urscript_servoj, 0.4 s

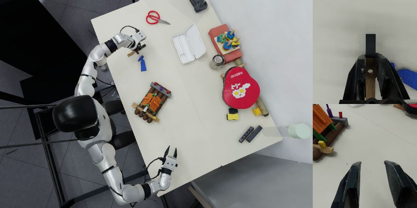R joints -39 -92 77 14 86 -33 50, 293 -248 120, 59 72 -37, 77 -63 0, 30. L joints -63 69 -51 50 -77 55 -9, 354 382 52, 50 9 -86, 21 -98 2, 13. Camera 240 -160 1040, 7 17 -98, 93 -37 0
servoj([-0.6883, -1.6067, 1.3443, 0.2424, 1.5091, -0.5756, 0.8810]) # right
rq_move(161) # right
servoj([-1.0998, 1.2110, -0.8958, 0.8711, -1.3426, 0.9569, -0.1620]) # left
rq_move(216) # left

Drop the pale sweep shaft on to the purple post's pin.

rq_move(158) # right
servoj([-1.1429, 1.3206, -0.9934, 0.6152, -1.2051, 0.9515, -0.3999]) # left
rq_move(255) # left
